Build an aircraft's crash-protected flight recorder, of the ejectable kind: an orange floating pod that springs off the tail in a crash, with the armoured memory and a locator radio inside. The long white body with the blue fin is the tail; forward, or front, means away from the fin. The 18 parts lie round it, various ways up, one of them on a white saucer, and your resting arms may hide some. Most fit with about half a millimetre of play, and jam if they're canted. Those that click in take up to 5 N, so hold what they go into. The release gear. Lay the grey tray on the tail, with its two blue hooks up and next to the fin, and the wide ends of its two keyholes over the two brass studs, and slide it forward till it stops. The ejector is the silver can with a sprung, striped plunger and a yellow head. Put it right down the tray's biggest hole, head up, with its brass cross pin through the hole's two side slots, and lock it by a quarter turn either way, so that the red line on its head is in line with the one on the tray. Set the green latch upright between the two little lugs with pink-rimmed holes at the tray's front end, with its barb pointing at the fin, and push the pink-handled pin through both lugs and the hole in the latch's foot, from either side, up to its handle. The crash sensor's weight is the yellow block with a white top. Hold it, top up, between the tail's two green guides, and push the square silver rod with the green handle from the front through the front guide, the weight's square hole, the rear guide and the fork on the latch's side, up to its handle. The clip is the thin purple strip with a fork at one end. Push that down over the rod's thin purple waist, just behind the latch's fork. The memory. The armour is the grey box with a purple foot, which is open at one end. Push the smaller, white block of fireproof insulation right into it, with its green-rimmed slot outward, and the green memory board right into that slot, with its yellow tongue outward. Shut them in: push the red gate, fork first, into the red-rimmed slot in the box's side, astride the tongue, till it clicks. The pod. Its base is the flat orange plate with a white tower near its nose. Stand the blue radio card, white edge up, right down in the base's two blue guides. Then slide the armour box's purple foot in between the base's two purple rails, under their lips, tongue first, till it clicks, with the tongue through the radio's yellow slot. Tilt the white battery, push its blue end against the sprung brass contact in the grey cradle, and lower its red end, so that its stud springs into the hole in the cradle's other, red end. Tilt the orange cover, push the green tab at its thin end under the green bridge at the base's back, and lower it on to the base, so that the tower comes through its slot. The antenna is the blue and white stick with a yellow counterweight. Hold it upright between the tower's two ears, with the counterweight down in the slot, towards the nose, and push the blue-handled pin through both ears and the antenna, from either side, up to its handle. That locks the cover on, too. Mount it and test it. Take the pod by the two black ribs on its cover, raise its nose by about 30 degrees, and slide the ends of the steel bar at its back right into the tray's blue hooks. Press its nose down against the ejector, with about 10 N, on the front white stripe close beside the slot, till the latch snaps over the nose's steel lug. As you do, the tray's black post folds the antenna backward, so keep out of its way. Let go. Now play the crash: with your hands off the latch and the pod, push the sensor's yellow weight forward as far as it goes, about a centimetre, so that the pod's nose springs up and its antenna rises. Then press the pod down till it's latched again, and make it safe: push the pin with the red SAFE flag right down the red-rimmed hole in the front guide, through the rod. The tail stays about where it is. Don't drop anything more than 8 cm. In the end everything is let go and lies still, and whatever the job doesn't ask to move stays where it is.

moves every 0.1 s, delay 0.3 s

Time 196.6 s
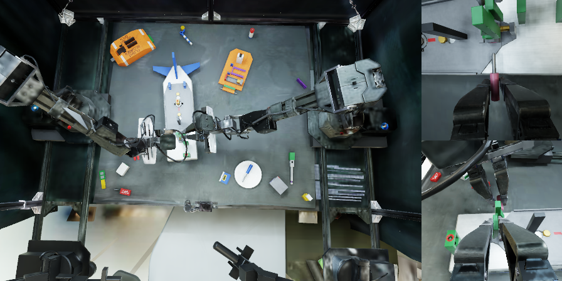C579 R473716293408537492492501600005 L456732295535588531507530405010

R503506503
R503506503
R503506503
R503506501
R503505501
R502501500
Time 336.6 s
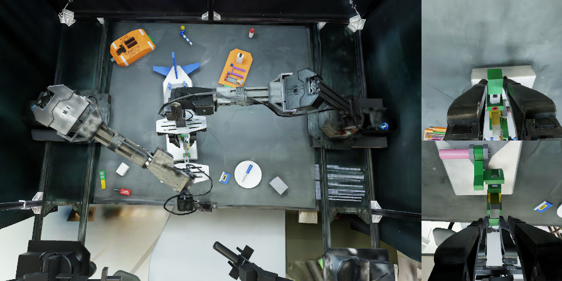C579 R477715284500592462600503507030 L477728268498597522400499494018

L499499522
L500499525502498502490
L500499527502497503490
L501499530503496503490
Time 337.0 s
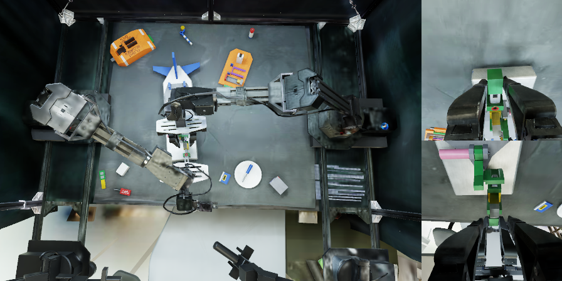C579 R477715284500592462600503507030 L477728268500598521400501495018

L501499533503496503490
L500500500500500500490
hold
L499500503
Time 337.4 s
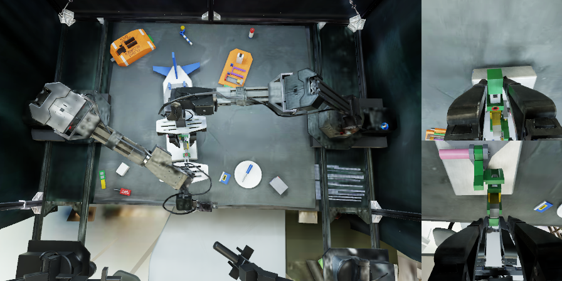C579 R477715284500592462600503507030 L477728268500598520400501495018

L499500503
L499500507501499502490
L499499511502498503490
L499499512502498503490
L500499516502498503490
L500500520502498502490
L499500520502498502490
L499500524502498503490
L500500528502497502490
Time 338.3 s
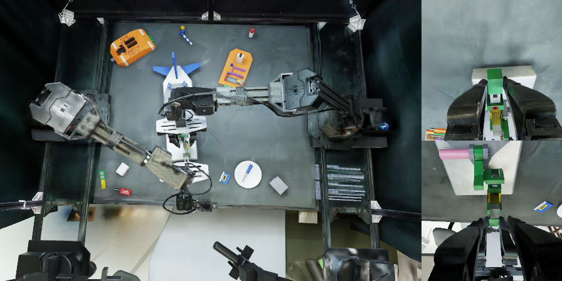C579 R477715284500592462600503507030 L477727268499598520400500495018

L500500527502498502490
L500500531503497503490
L501499535504496503490
L501499538504495504490
L502499542505495504490
L502499541505495503490
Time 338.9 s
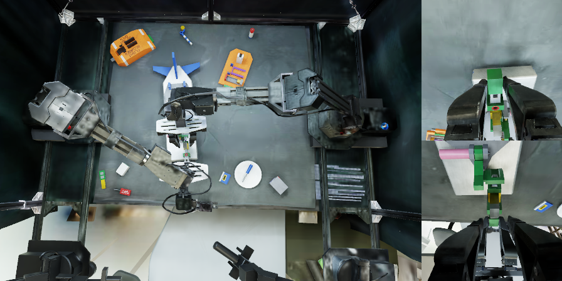C579 R477715284500592462600503507030 L477727268500598519400501496018

L502499541505494503490
L501499537504495503490
L500500534504496503490
L500500531504496503490
L500500528503497503490
L499500525503497503490
L499499523503497503490
L498500522503498503490
L498500522503498503490
L498500522503498503490
L498500522503498503490
L498500522503498503490
L498500522503498503490
L499500523503497503490
L498500522503498503490
L498500522503498503490
L500500522503496503490
L502500522503495503490
L503501522504493503490
L505501522504492503490
L504501522504494503490
L503501516503497502490
L503501511503499501490
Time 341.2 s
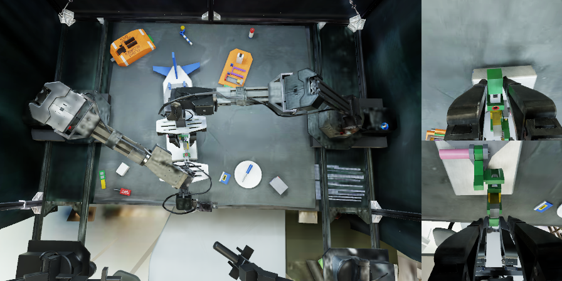C579 R477715284500592462600503507030 L477727268500598519400500496018

L503502511503500500490
L502501511
L502501511502501500490
L501500512501501500490
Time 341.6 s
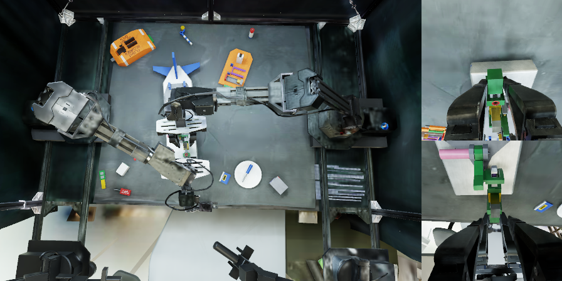C579 R477715284500592462600503507030 L477728271496597522400498492018

L501500512500502500490
L501500512499501500490
L502499512499499500490
L502499512499498500490
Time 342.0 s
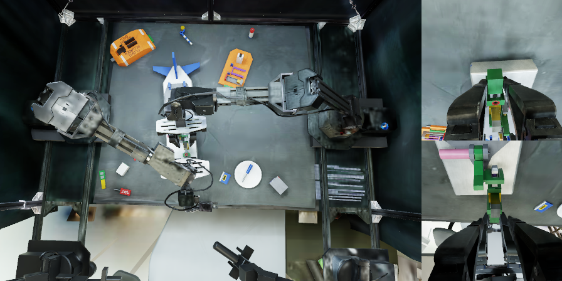C579 R477715284500592462600503507030 L477728271497597522400498493018

L503499512498497500490
L503499512500497500490
L503501512502497501490
L504502512504496501490
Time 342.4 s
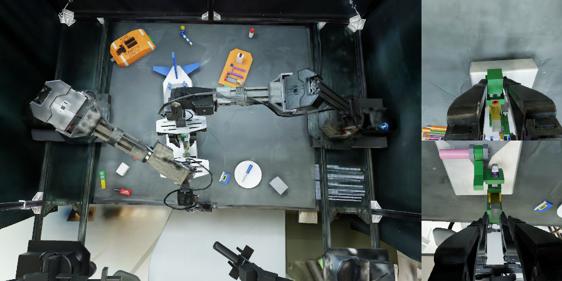C579 R477715284500592462600503507030 L477727272497598521400499493018

L504502512505496501490
L504501509501498500490
L503500509499500500490
L502500509498502499490
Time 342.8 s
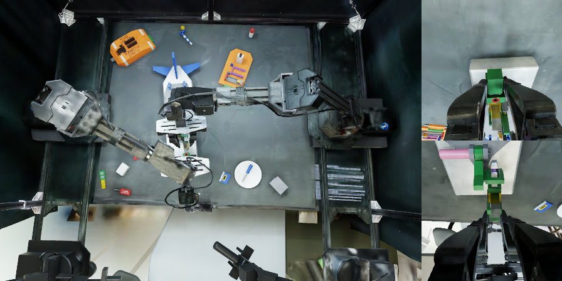C579 R477715284500592462600503507030 L477728273496597523400498492018

L501499510496503499490
L501499510497501499490
L501500511
L501501511501499500490
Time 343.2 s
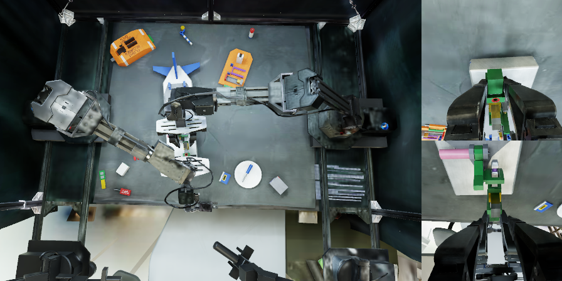C579 R477715284500592462600503507030 L477727273496597522400498493018

L500501512
L501501516502498501490
L501501520502497501490
L502501521503497501490
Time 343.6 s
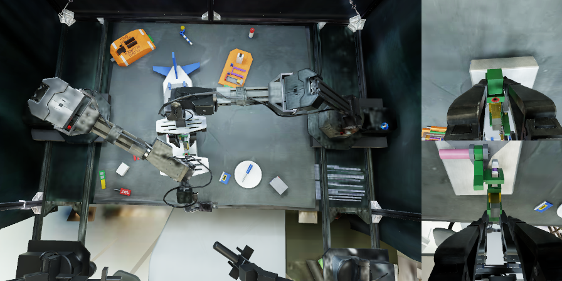C579 R477715284500592462600503507030 L477727273498598520400499494018

L502500524503496501490
L503500528503496501490
L502501528503496502490
L503501528503496502490
L503501528503496501490
L502501524503496501490
L502500520502497501490
L501501517502498501490
L501501515
L500501512501499501490
L500501509
L499501506500499501490
L499501505
L499501505
L499501505
L499501505
L499501505
L499501505
L499501505
L499501505
L500501505
L499501504
L499501504
R503497507501498501500 L499501504500500500520
R505494514501496501500 L500501504500500500520
R516487533503492502500 L499498504500500501515
R526482549505489503500 L498495499
R537482561506487503500 L497486494499500500500
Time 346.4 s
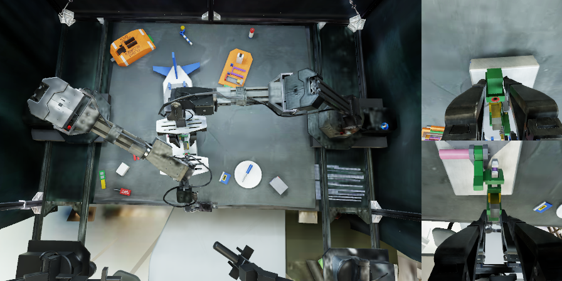C579 R477715284501593462600503509030 L477728274498598521400499494027

R544485563507486502500 L499476492
R551491559506485500500 L492465496496494494500
R555496556506485499500 L484458503494488491500
R558500553505487498494 L470458514491479487500
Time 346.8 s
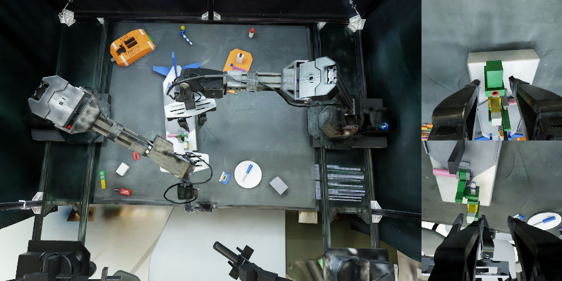C579 R487710300503595467597506524030 L477726276496597522400497493036

R560504551504487497494 L461461525489473485500
R562508548503488497495 L457464530488469484500
R564511545502489496500 L454467530487468485500
R565514542501490496500 L454470529486468486500
